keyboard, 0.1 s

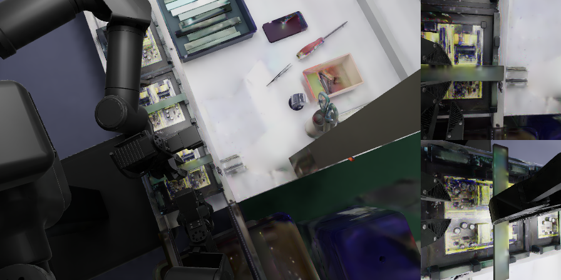R -56 980 38, -21 82 52, 93 1 35, 27. L -84 932 110, 29 96 -4, 37 -15 -92, 24. Camera 1076, 0 98 20, 100 0 0

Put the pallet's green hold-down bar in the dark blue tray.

R> r2 x1 L> x17
